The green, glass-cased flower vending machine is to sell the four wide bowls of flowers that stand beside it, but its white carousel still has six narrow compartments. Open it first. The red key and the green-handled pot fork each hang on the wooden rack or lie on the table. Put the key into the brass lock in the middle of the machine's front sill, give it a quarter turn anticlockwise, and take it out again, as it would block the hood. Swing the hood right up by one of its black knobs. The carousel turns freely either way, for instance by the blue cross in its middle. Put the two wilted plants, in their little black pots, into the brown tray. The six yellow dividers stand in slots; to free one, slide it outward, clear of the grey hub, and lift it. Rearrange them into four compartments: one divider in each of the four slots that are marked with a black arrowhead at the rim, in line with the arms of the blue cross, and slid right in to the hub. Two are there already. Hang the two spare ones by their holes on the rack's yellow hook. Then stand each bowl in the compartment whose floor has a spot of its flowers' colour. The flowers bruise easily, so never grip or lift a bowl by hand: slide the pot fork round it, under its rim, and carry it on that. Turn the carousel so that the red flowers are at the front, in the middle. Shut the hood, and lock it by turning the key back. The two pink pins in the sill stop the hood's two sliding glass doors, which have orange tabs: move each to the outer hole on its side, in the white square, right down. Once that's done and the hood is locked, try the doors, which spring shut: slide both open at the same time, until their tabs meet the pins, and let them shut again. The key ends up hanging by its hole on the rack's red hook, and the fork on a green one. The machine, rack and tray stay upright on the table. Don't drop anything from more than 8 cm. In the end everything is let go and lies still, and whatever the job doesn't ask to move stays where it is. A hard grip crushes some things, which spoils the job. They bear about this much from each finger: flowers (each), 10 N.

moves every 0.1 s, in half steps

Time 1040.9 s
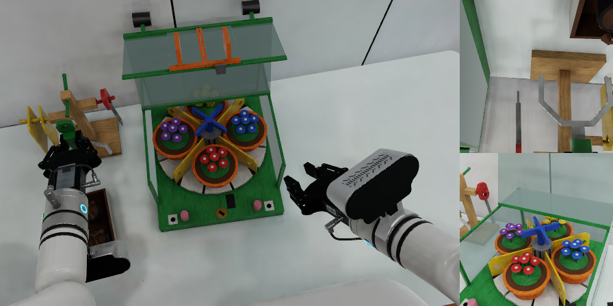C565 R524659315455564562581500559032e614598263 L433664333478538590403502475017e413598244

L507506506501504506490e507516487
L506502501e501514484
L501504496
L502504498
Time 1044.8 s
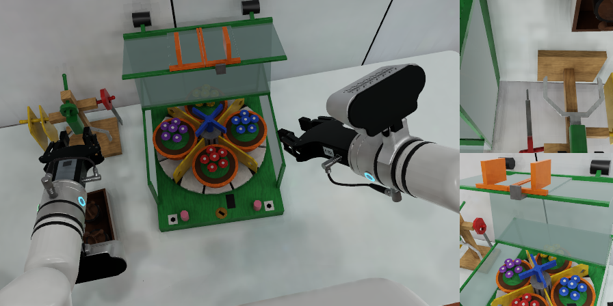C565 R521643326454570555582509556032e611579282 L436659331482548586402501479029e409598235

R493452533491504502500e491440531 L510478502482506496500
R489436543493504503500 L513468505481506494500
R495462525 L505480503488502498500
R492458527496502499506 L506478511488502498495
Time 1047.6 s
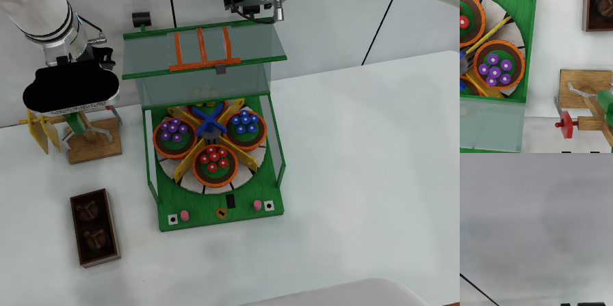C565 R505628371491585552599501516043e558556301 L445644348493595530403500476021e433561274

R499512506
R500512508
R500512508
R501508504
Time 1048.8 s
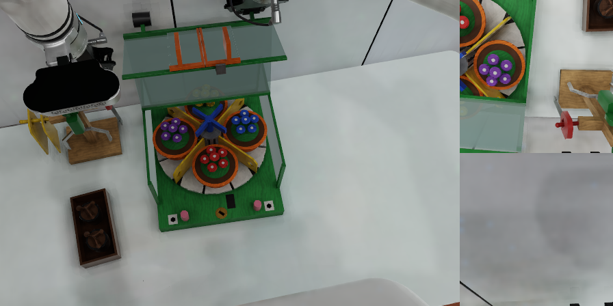C565 R505631372491585552599500516026e557558300 L445644348493595530403500476021e433561274

R500500500500500500490
R500500500500500500495
R500500500500500500495
R500500500500500500495
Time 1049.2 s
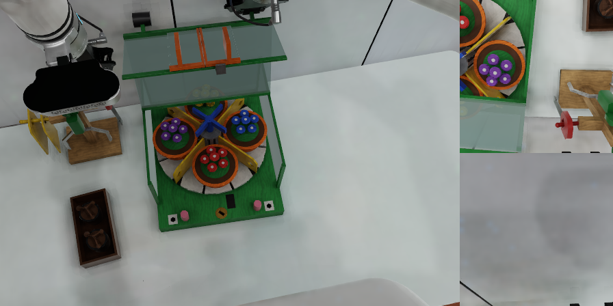C565 R505631372491585552599500516026e557557301 L445644348493595530403500476021e433561274

R500500500500500500505
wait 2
R503490478
R507482455
R510480443
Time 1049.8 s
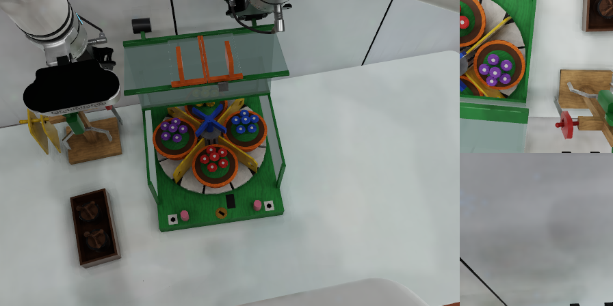C565 R506629366492585552599500516026e561555301 L445644348493595530403500476021e433561274

R510484441
R511490439
R511494439
R510500441
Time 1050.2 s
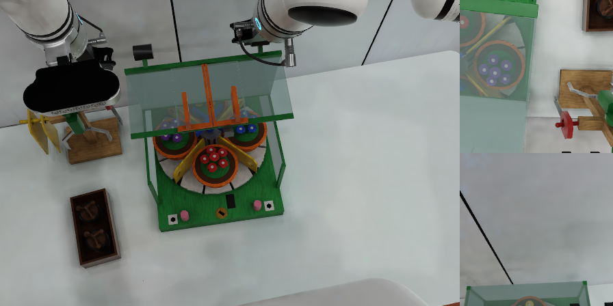C565 R508627352492585552599500516026e567553301 L445644348493595530403500476021e433561274

R510504441
R510510441
R510512443
R509518447
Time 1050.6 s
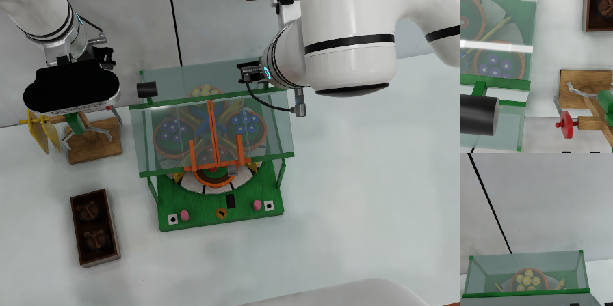C565 R510631339491585551599500516026e569553301 L445644348493595530403500476021e433561274

R508520451e498524502
R508526453e493530503
R508532451
R508540453
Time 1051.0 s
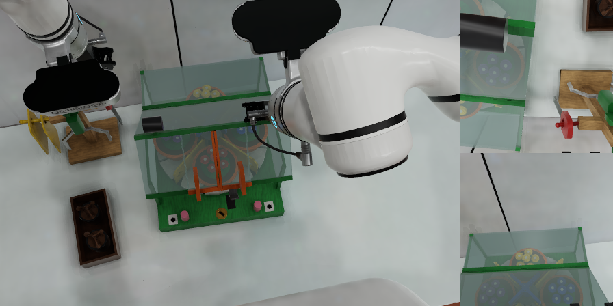C565 R512637329491585552599501516026e569559302 L445644348493595530403500476021e433561274

R507544455
R507550458
R506552462
R505554468
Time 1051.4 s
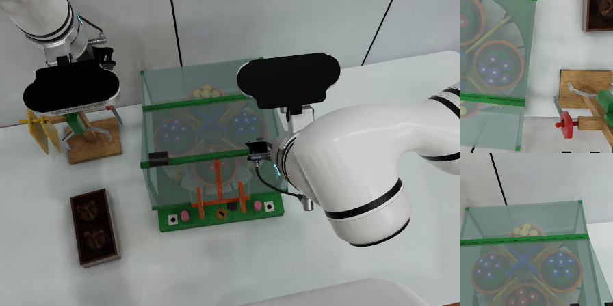C565 R513647321491585552599500516026e566565301 L445644348493595530403500476021e433561274

R503550474
R501534484
R500526490
R502528490
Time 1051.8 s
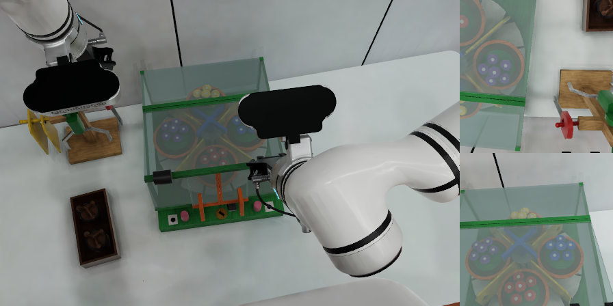C565 R514654317491585552599500516026e565571301 L445644348493595530403500476021e433561274

R502526492
R501522494
R501518494
R501516496
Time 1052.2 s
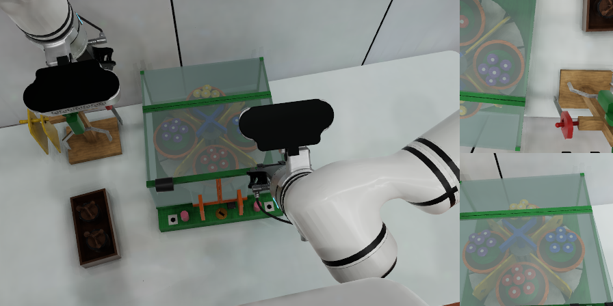C565 R514658316491585552599500516026e564574300 L445644348493595530403500476021e433561274

R501512496
R500510498
R500512498e503522495
R501514496e504526493
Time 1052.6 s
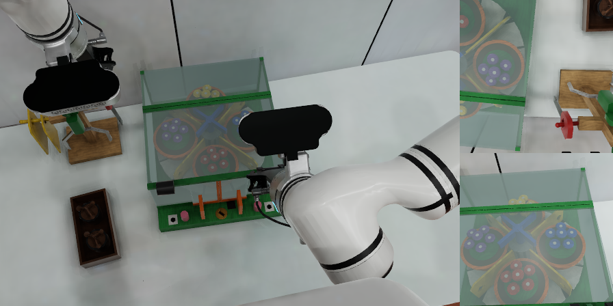C565 R514661316491585552599500516026e565577299 L445644348493595530403500476021e433561274

R501510496
R500506498500500500519
R500504498500500500519
R500502498500500500513
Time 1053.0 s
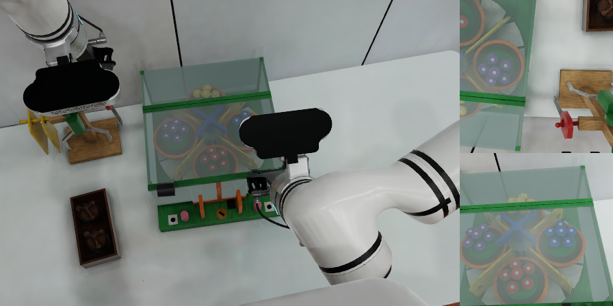C565 R514661316491585552599500516043e565578299 L445644348493595530403500476021e433561274

hold
hold
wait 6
R502488492 L500522500
R501474484 L500544500
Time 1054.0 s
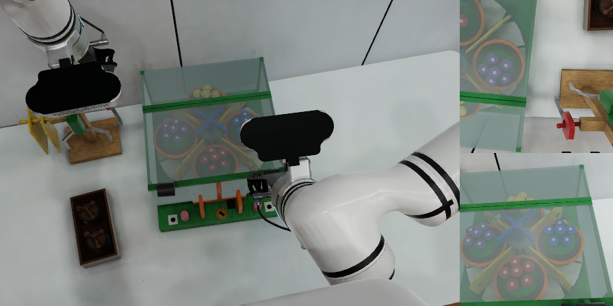C565 R514660314491585552599500516043e565578299 L445647349493595530403500477021e434562274

R501470484 L500556498
R502474488 L500550500
R502480492 L500540500
R501488496 L500522500
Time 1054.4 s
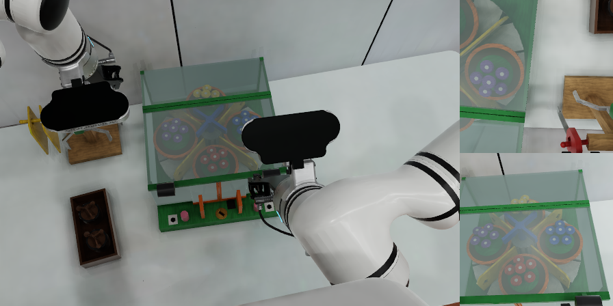C565 R515656312491585552599500516043e563577299 L445655349493595530403500477021e435568274

R500496500 L499518504
L497520505
L501518504
L501514504
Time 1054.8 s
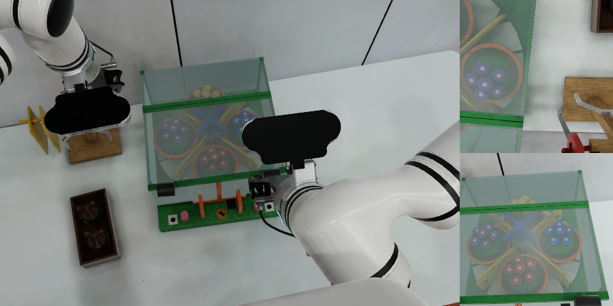C565 R515655312491585552599500516043e563576299 L444659349492595530403500477021e437570275

L501512504
L501512504
L501512504
L501512504
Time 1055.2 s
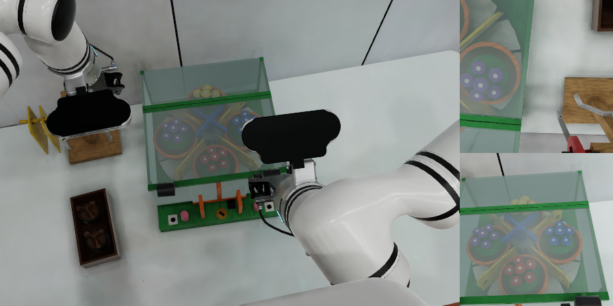C565 R515655312491585552599500516043e563576299 L444661350492595530403499476021e439571275

L503508505
L504504503500498498479
L504502503500498498480
L502500500500500498491
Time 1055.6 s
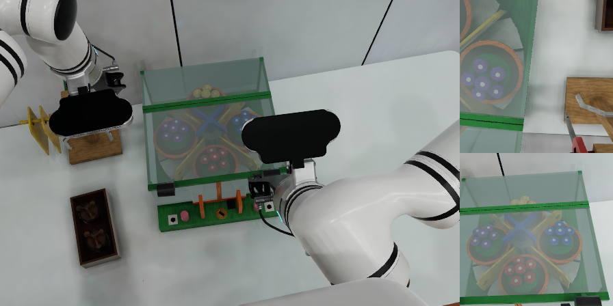C565 R515655312491585552599500516043e563576299 L444662351493595530403500476007e440572275

L500500500500500500494
L500500500500500500495
L500500500500500500495
hold
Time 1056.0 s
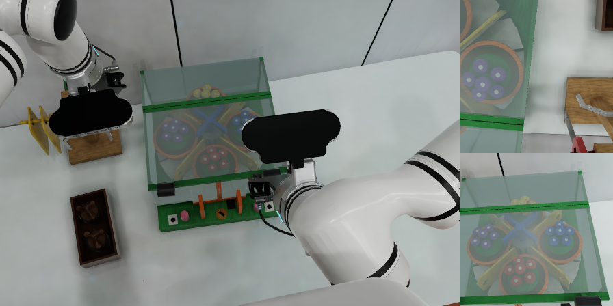C565 R515655312491585552599500516043e565576299 L445662351493595530403500476007e440572275

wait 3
R506494499494490507500 L500496500
R513488497491478514500 L500492500
R531500498492476519495 L508492502
R542516496496476520495 L519492506
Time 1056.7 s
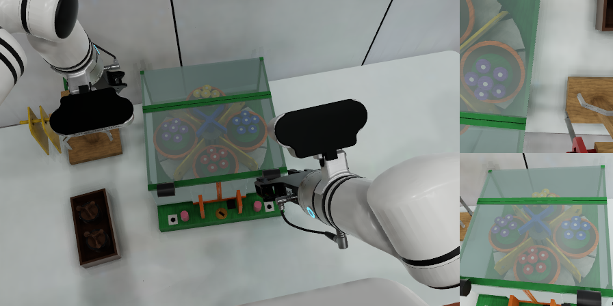C565 R517655310473585545594512533041e582573298 L446661351493595530403500476007e440571275

R549538490501478515489 L525494505
R550550486503480513492 L526498501
R539546482502486511495e605544428 L516498499
R540548486509490506493e589560414 L511492486
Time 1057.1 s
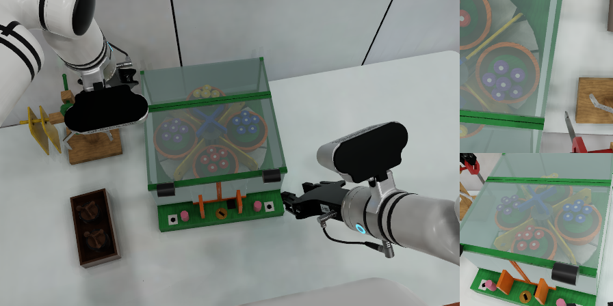C565 R524663308460581543586517547032e605579287 L451660351493595530403501476007e442571276

R541560480511490506493 L507486475
R539562471509488504495 L496484471500498502494
R535558479516488501500e554556391 L496470481497492504494
R535562479520490500500e544566368 L503456486493488503494
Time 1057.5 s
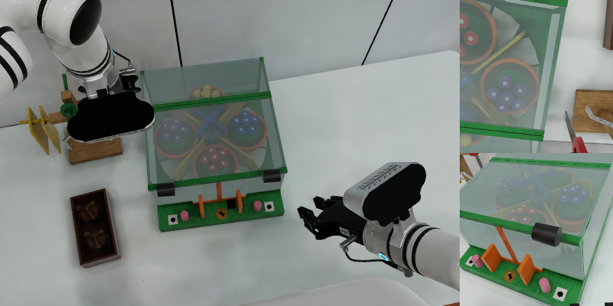C565 R532675305454574549581512558026e617589268 L452656345491596527404499472007e438568275

R530556474514496501500 L509456494496490501494
R517540479515496497500 L514450491495486503494
R510528490519494496500 L518440483491480504494
R509530488519494496500e492540400 L530430484491480502494
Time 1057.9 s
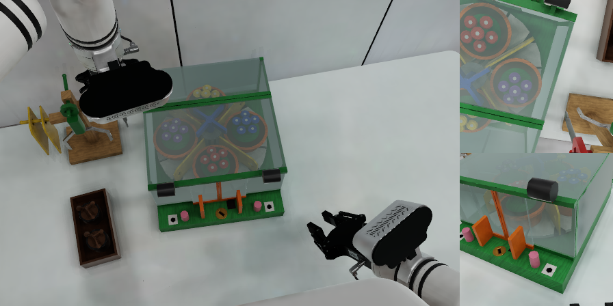C565 R536683303453568556578501563026e620597251 L454645342486597521408496460007e444561277

R506518491511498498500e494528423 L538438475491480502494
R499510485 L540444467493478505494
R496498497 L542448464493478505494
L527470479496490501494
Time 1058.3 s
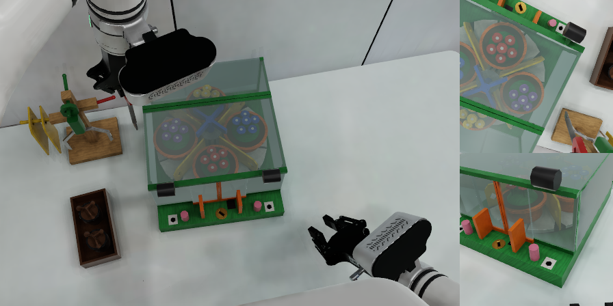C565 R536685302453567558578500563026e619600243 L461634336482597513416491447007e454555278

L530480474498490502494
L536478456495482503494
Re497504485 L547472453495482505494
Re497506483 L530484472497490504494
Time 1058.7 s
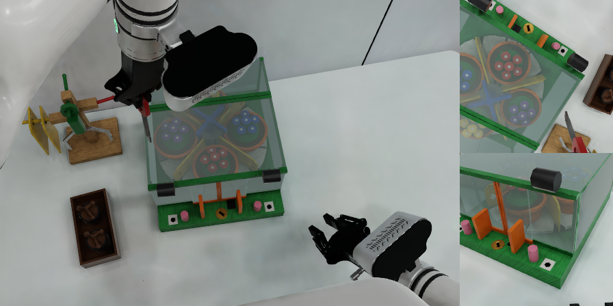C565 R536684302454567558578499563026e619600242 L468630329478597508423488438007e458553278

R499502496 L533498468500492502495
L538506455502484502494
L548508447500484502494
L527504469500492502495
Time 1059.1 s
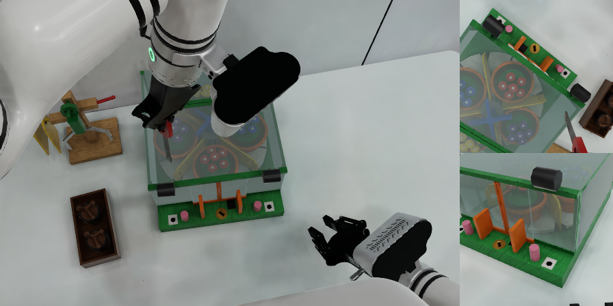C565 R536685302453567558578500563026e619601241 L476631320476597507430488430007e459553278

L528516471502496502495
L534530464504490503495
L544540454502490500495
L524524474502494500495
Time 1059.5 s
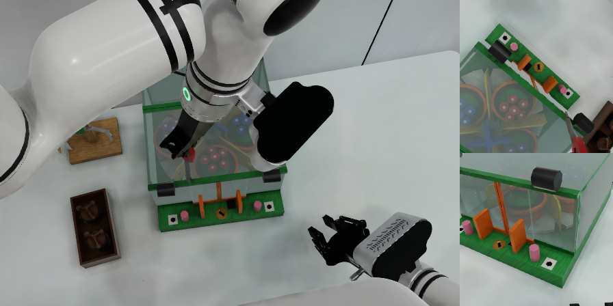C565 R536684302453567558578500563026e619601240 L483636313475597507435489425007e461557278

L520532482504498501495
Re497504487 L526550481508492502494
Re497504487 L537562471506494499495
L522538482
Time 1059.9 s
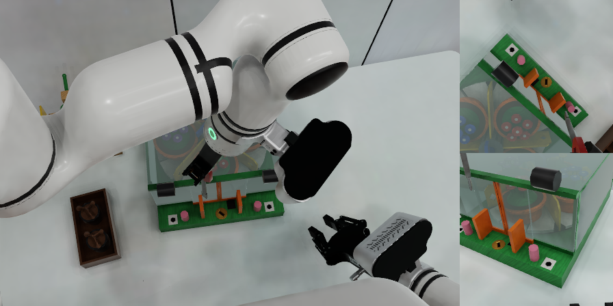C565 R536685301453567558578500562026e618601239 L489645309475596510439493421007e463562278

L514540491502500500495
L515552497506498499495
L519558490506498499495
L516546493506498499495
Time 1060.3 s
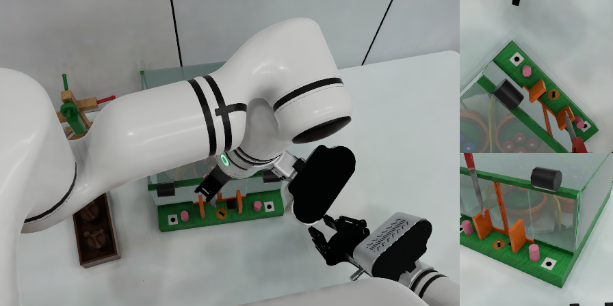C565 R536685302453567558578500563026e618601239 L492655308475596514441496420006e465567277

L511536496
L506530499502500498495
L504526501
L504520501502500500495
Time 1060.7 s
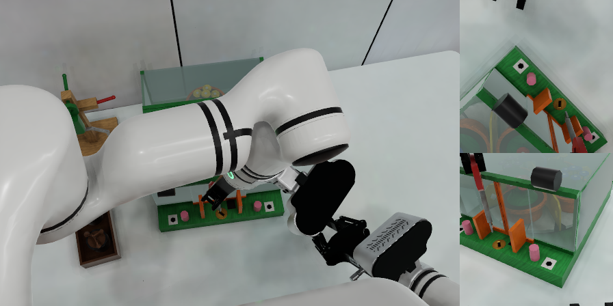C565 R536685302453567558578500563026e618601239 L493661308475596516441498419006e466571276

L504516501
L504514501502500500495
L502514500
L502514500502500498495
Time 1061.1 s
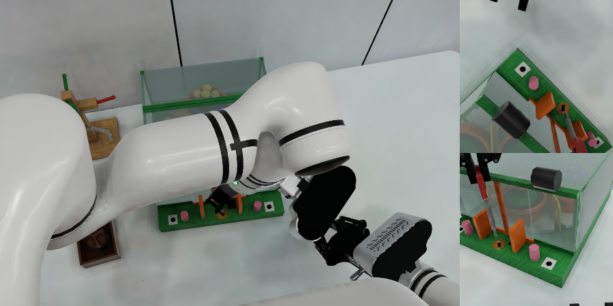C565 R536685302453567558578500563026e618601239 L494663308475595517441499419007e467573276

L502514500
L500508500
Le504490501
Le504490501
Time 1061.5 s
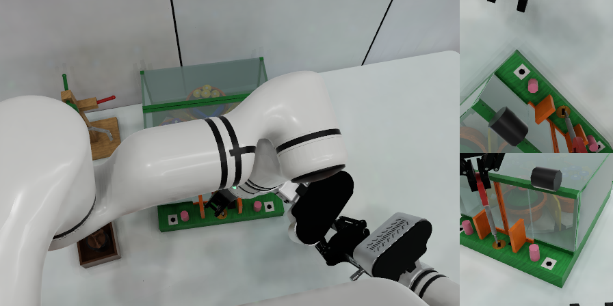C565 R536685302453567558578500563026e618601239 L494665308476595517441500419007e467573276

L501498504
hold
hold
hold
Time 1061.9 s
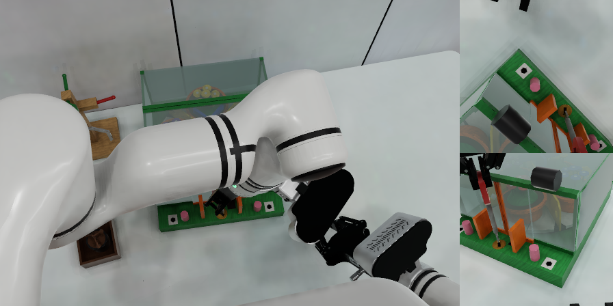C565 R536685302453567558578500563026e618601239 L494665308476595518441500419007e467573276

hold
L502506500
L502512498500502500494
L503508496
L500506498
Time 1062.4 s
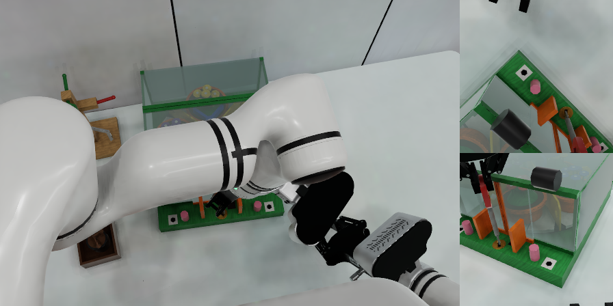C565 R536685302453567558578500563026e618601239 L495666308476595518440500420007e467573276

L500508500
L498508500
L496504499
L496502501
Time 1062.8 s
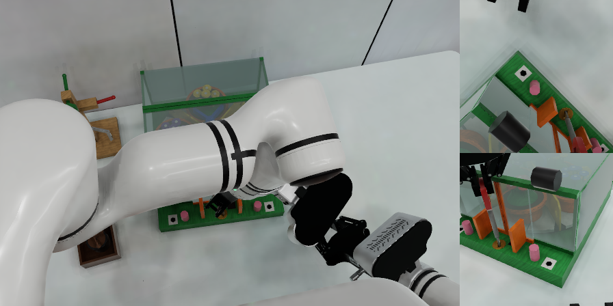C565 R536685302453567558578500563026e618601239 L494667308476595518440500420007e467573276

L497502504e500488502
L498502502e502488502
L502500500
L502504500
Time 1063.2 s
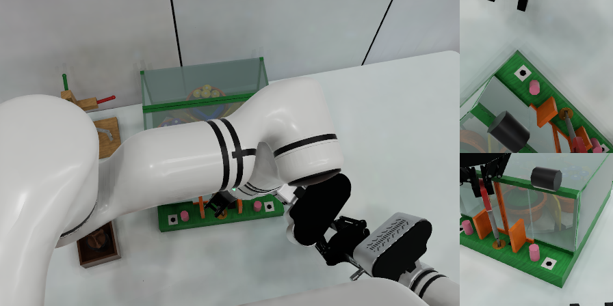C565 R536685302453567558578500563026e618601239 L494668308476595518440500420007e467572276

L500506500
L500504500
hold
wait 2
R500500500514480482500 L500506500
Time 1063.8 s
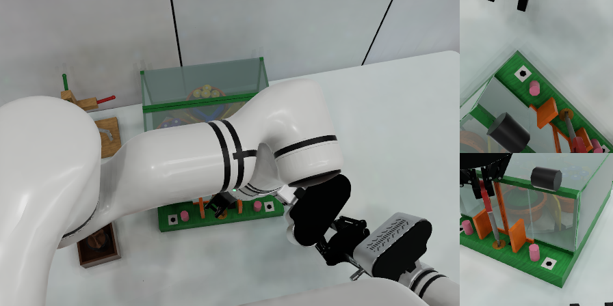C565 R536685301453567558576497565026e618601240 L494668308476595518440500420007e468573276

R500500500528460465500 L500512500
R499498504533454460500 L500512500
R500496508535454460500e501496523 L500512502
R500494508532454462500e501496513 L500508502498516498494
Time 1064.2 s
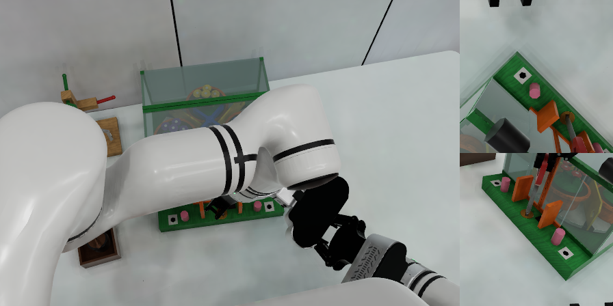C565 R536685301454567558545461581026e619600246 L494671308476595518438500421007e467574275

R502498502531456461500 L500504502498534498494
R500500500531456461500 L500498502500538500494
R499496504532456462500 L500498502500536500494
R500494508534454462500e501498504 L500498502500536498494
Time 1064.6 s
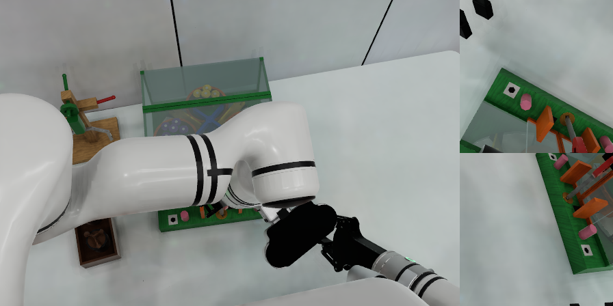C565 R536685301454567558502436576026e619599251 L494671308482596524419500441007e461573276

R501496506532454462500e501500494 L500500502500536498494
R502502498530458463500 L500500502500538500494
R500500498531456461500 L502498502500538500494
R501496506533454460500 L502498502500536498494
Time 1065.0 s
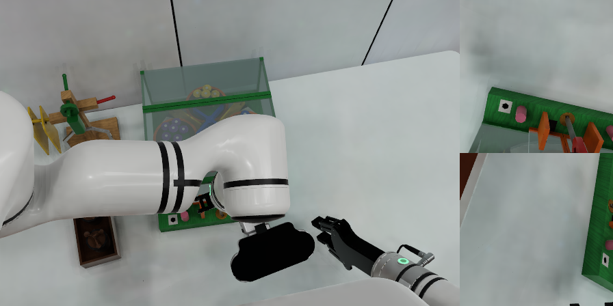C565 R536685301454567557458426553026e618598253 L494671308490596527406499467007e455571277

R500496508532456462500e500498502 L500498502500536498494
R499496506532456462500e502502488 L502498502500536498494
R501502496528458463500 L502498502500536498494
R500500498530456463500 L502498502500536498494
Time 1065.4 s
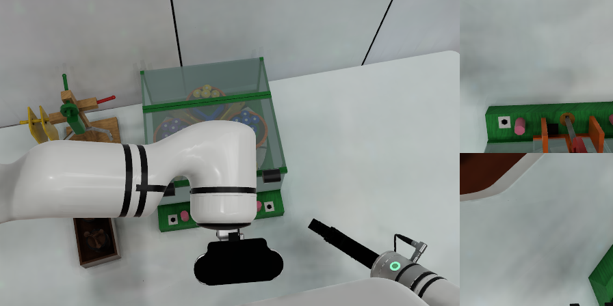C565 R536685301453567557426435516026e618598255 L494671309498596529400499494007e449570277

R501496506532454462500e500496508 L502498502500538498494
R501496506533454460500e500500498 L502498502500538498494e465506493
R502500498530458463500 L502498502500536498494e465510493
R500500498530456463500 L502500502500534498494
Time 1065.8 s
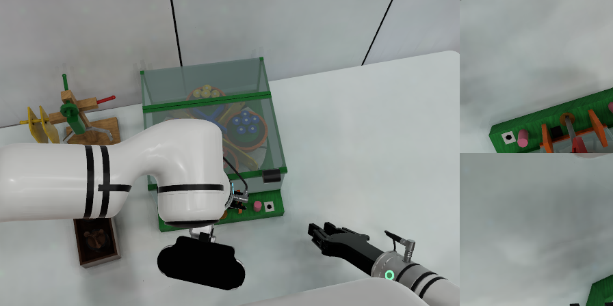C565 R536685301453567557412460474026e618597257 L495671309506596528403499524007e442570276

R501496506532454462500 L502498502500536498494
R500496508532456462500e500500500 L502498500500536498494
R501498504532456462500e502502492 L502498500500536498494
R500500498517476479500 L502498500500534498494e473508490
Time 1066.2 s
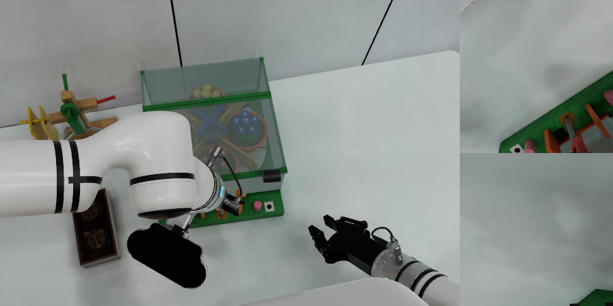C565 R536684302453567558419494442026e617597258 L495671309514596526414499550007e437569275

R498500498503496496500 L502498500500532498494e475510491
Re506506473 L502498500498528498494
Re508508463 L502498502498524498495
R503504495 L502498502500510498495
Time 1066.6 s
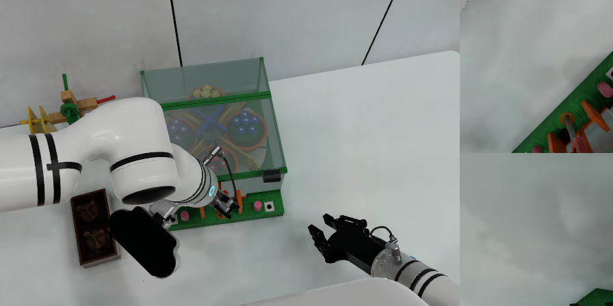C565 R536685302453567558419495441026e618598255 L495671309519596522425500566007e434570273

R501502496
R499498504
hold
hold
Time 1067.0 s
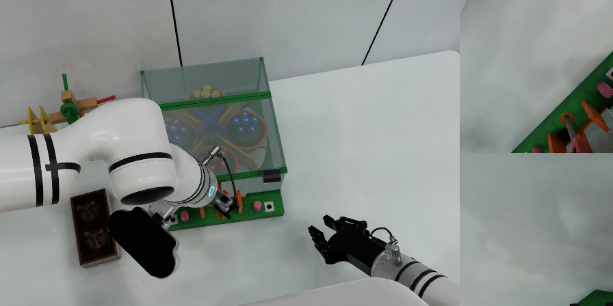C565 R536685302453567558419495441026e618598255 L495671309519596522425500566007e433570273

hold
hold
hold
hold
R474494507497502495500 L500482500498494500494
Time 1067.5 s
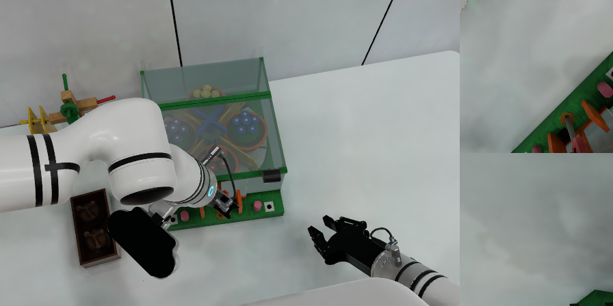C565 R536685302454568558419496441026e617599255 L495670309519596522425500566007e433569273

R449490512496502491500 L500466500496486501494
R426482513493502494500e448540534 L496454497500488502494
R426484513491502492500e439544526 L493450492502494502494
R431486508491504494500 L483456492501496504495
